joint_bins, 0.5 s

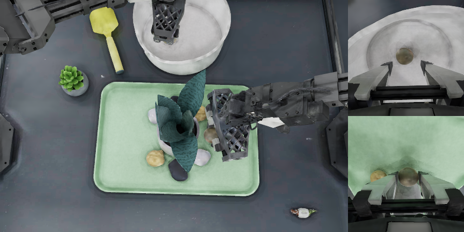R joints -8 8 35 6 32 160, 26 -99 26, -5 24 -97, -98 -18 0, 38. L joints 32 43 -32 2 79 -139, 288 -2 57, 1 0 -100, 98 -18 1, 54. Camera -152 1 791, 28 -1 -96, -1 -100 1

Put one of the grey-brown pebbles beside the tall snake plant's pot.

128 129 128 128 127 128 82 128 135 134 128 115 128 223
